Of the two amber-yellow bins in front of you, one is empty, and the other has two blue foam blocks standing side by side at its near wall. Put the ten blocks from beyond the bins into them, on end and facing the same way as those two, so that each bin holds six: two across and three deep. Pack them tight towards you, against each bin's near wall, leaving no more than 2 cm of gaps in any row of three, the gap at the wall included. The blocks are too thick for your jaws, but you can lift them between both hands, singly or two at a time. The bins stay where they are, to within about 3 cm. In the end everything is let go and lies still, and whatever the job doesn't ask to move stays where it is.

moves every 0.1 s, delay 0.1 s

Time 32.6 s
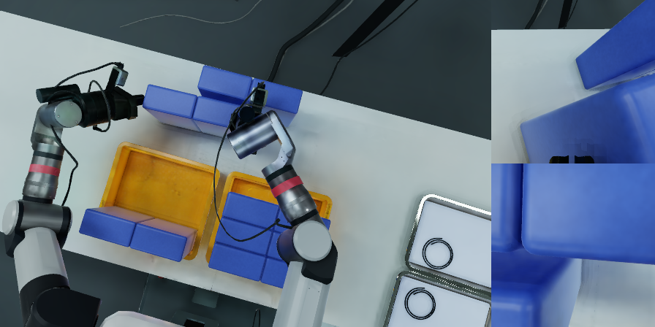C586 R497771294494596527597512480000e525700217 L420774313564568535574455451000e373722226

R487490500 L512491493
R488480499 L511482493
R487463500502497502500 L509464494
R485451500502497502500 L508451495
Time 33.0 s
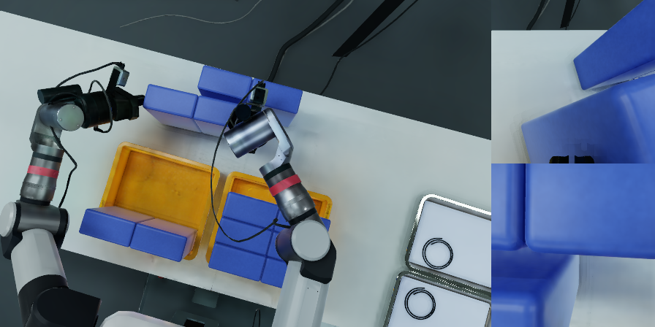C586 R498767294497596526597509479000e525698218 L421769312563569535576455452000e370721225

R481452493502498502500 L504452490
R478459486501499503500e512492498 L500459483500502498500
R470476471501498503500e516504494 L492476468499503498500
R464488461502498503500 L486487458500503498500
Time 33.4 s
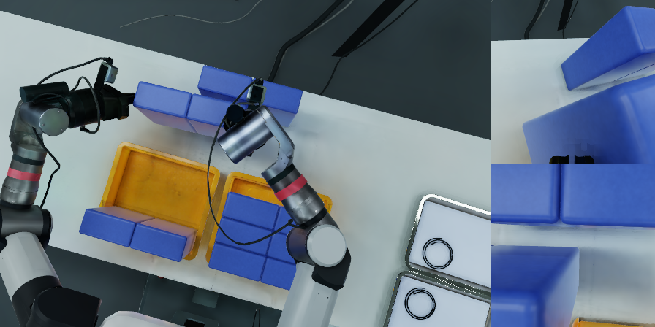C586 R495751289497596527597509478000e531692217 L418754308563569535576456452000e362716222

R460496450501497502500 L480496448499503498500
R459497447501498502500 L478497444499503497500
R457499445501498503500 L477498442499503498500
R458499445501498503500 L477498442499503498500
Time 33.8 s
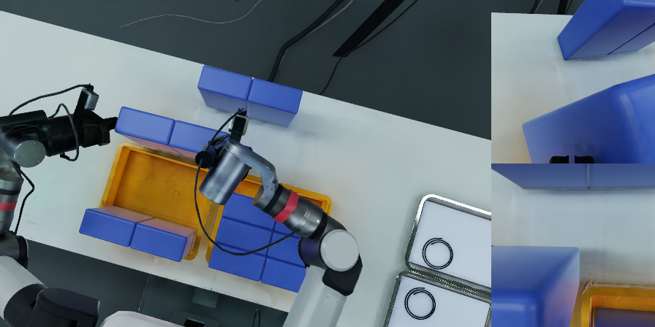C586 R483749268498596527597509476000e537696215 L407752289564569534575456450000e350716204

R459499445501498503500 L477498443499503498500e486504446
R459499444501497502500 L476499442499503498500e492506444
R462498449501497502500 L479498447499503497500
R465498454501498502500 L482498452498502498500
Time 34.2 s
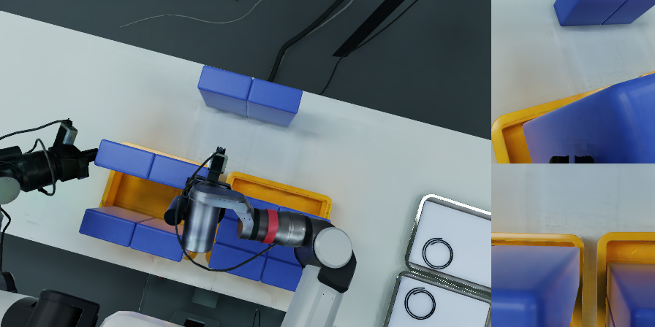C586 R471750246498596527596509475000e534699215 L395752267564569533574456448000e345716183

R473498467501499503500e485490507 L489498464499502498500
R479498478501498503500e490483508 L495498474499502498500
R487497492502498502500 L502497485499502497500
R491498498 L506496492499502498500
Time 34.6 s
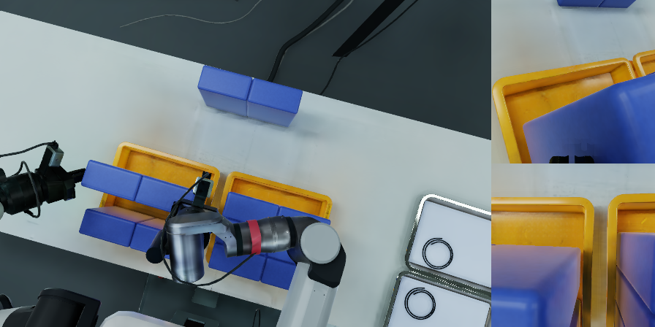C586 R464750233498596527596509475000e529697217 L388753256564569533573456448000e345716171

R492498500 L508496495499502498500
R492498500 L508497496499502498500
R492497500 L508497496499503498500
R492497500 L508497496499503498500
R492498500 L508497496499502498500
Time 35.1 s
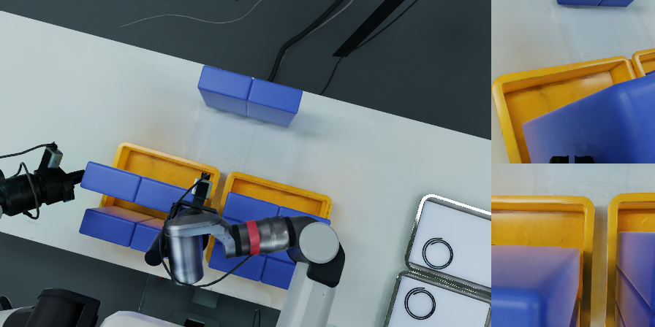C586 R464750233498596527597509476000e529696217 L388753255565569532573456448000e345716170

R492498500 L508497496
R492498500 L508497496500502498500
R491505496 L507505491500502498500
R490513491 L505512487499502498500
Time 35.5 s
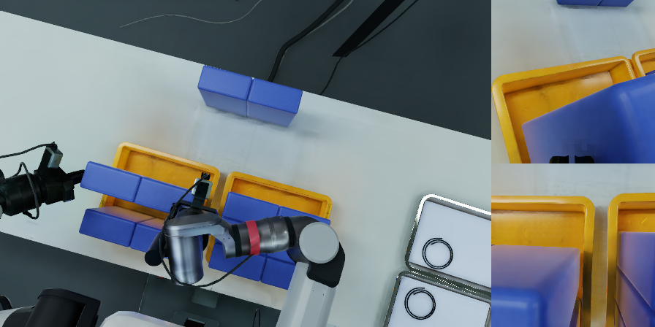C586 R464750233498596527597509476000e529697217 L388753255565569533573456448000e345716169

R488524484 L504523480498502498500
R486530481500499503500e494504501 L502530477499502498500
R486532480500499503500e492502501 L502533475499501498500
R487528483501498502500 L503530477498501497500
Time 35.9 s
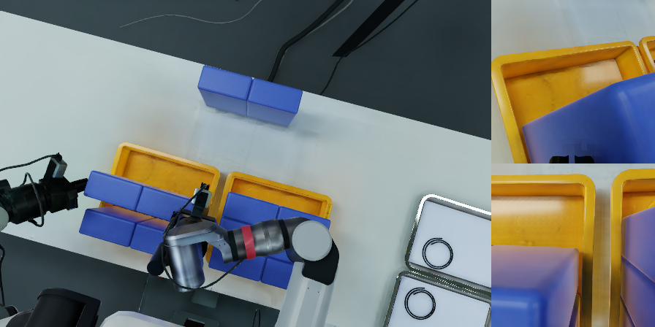C586 R462761226498596527596509475000e527700217 L386763249564569533573457447000e348719163

R488521484501498502500 L504522479498502497500
R488513485501499503500 L504514481498502498500
R489508490501499503500 L505509486
R490505493500498503500e494496503 L506507488499501497500
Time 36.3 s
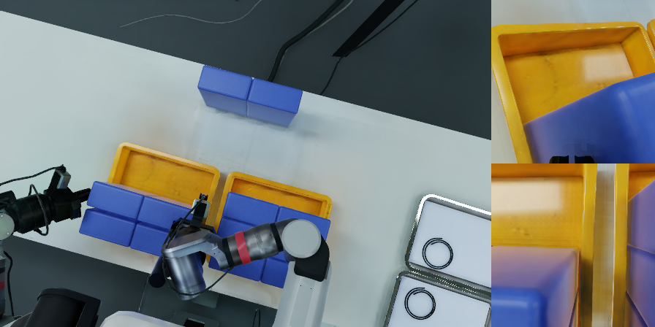C586 R460770220498596527597509475000e525704216 L385772243564569532573456448000e351721158

R495503495e498492503 L504504493499501497500
R499501497 L501502497499501497500
R505500496 L496501499
R510500495 L491500501
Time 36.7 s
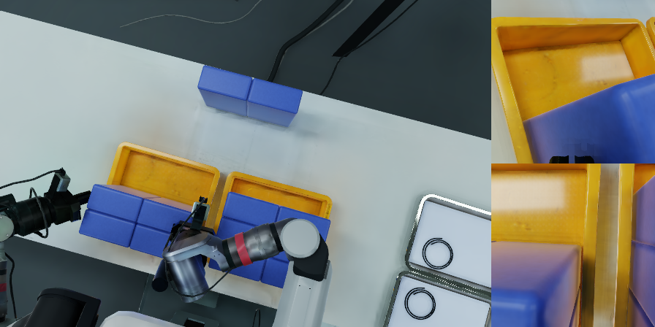C586 R460771219495596527597511477000e525702216 L384773241566568532572455448000e352722157

R509501497 L493500501
R504501499 L497499502
hold
hold
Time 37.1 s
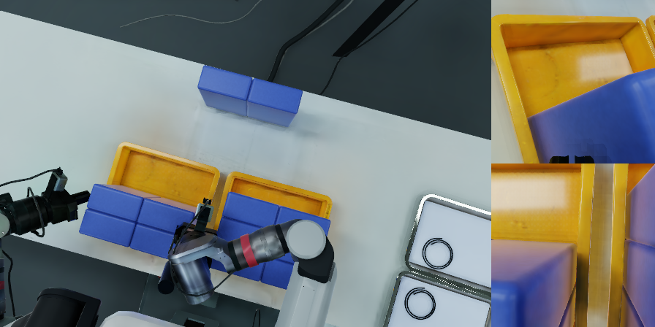C586 R462771218495596527597512477000e528702216 L382774241567568531571454447000e351721159

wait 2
R503495506 L502491507
R505489512 L504484513
R507478524 L507471524
R509471532 L509463531
R514469539502501500500 L514460537501501501500
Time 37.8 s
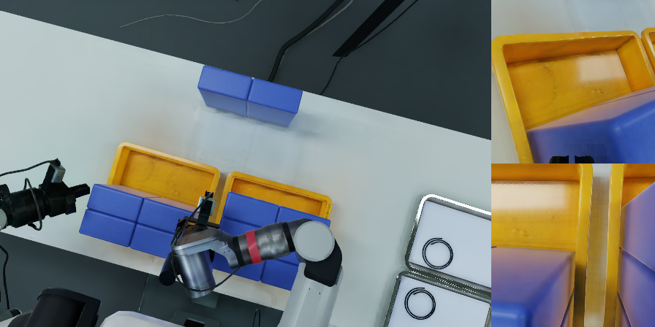C586 R465765224495596527597511478000e532697216 L384766248567568531572453448000e348719164

R517471541 L518463539501501502500
R528480544503501499500 L529475542501499503500
R537487546504501499500 L538487543501498505500
R545495547504501499500e532500484 L546495543500498505500
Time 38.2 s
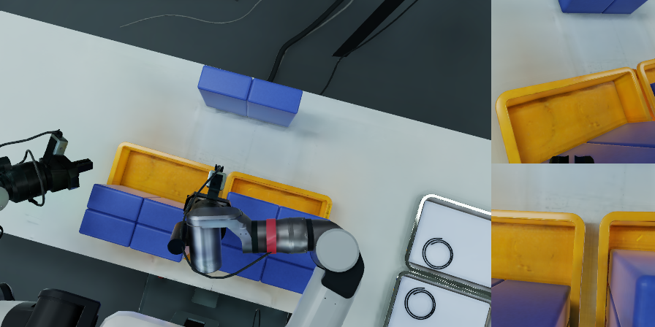C586 R473755241495595530597511479000e540689215 L392754265564570532574455450000e345716181

R548498548505501499500e530505482 L549498545501498506500e512501556
R551501547505502499500 L550500545501498506500e519502558
R551500547505502499500 L551499546501498505500
R551500547505501499500 L550498546501497506500
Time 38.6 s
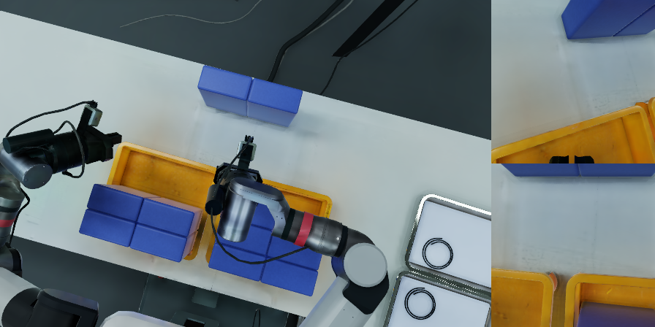C586 R492755261497593536597511480000e551689209 L411754284556575535580462454000e350716203

R550500547505501499500 L551498546501497506500
R550500547505501499500e506508493 L552498546501497506500
R550499547504501499500e502511497 L553499545500497505500
R550501546504502499500 L554498545501497505500
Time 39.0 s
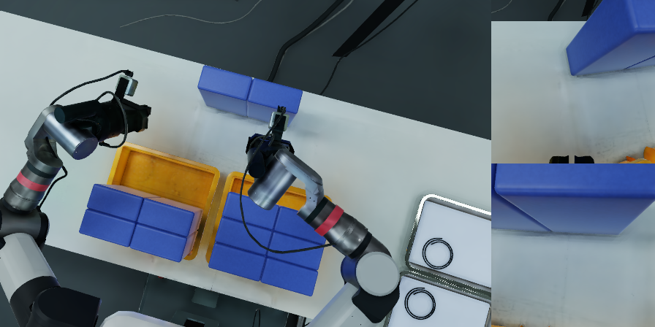C586 R513755281498590543598511481000e556690205 L430754303546580538586470459000e366715225

R548500547505501499500 L554498545501497505500
R544500542504501499500 L549498539500498505500
R539499538504501500500 L543498535500498504500
R526499527503501500500 L532498525500498503500
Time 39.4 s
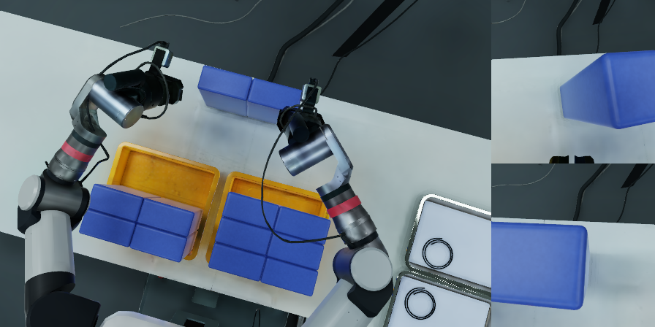C586 R532755300500587549598510482000e552692207 L448755321538583540590477463000e390711240

R518499518502501500500 L524498516
R506498510 L511499508
R502499503 L504500502
R498499501
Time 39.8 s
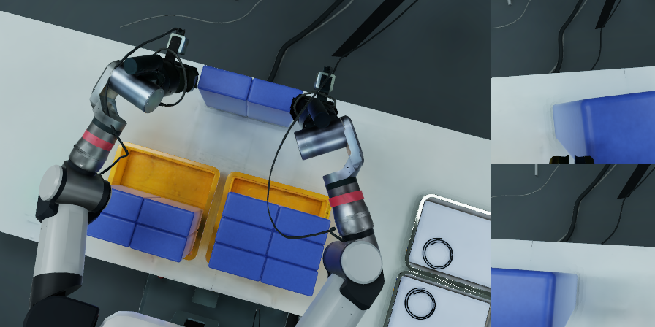C586 R538755306501586551598510481000e548693210 L456754327536584541591478464000e402706244

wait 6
R501509499 L500511500
R501518499 L500521501
R502528498 L500534499
R501533498 L500538499
